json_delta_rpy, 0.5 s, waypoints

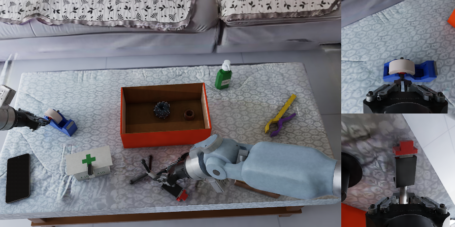R 457 26 28, 15 60 -79, -81 54 25, 16. L 663 393 54, 42 -27 -87, -55 -84 0, 8. Camera 116 -3 967, 52 -2 -85, -5 -100 0

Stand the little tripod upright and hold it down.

{"right": {"position": {"x": -0.8, "y": 1.9, "z": 43.0}, "rotation": {"roll": 0.3, "pitch": 4.3, "yaw": -3.2}, "grip": 0.00}, "left": {"position": {"x": -7.9, "y": 2.6, "z": 7.1}, "grip": 0.19}}
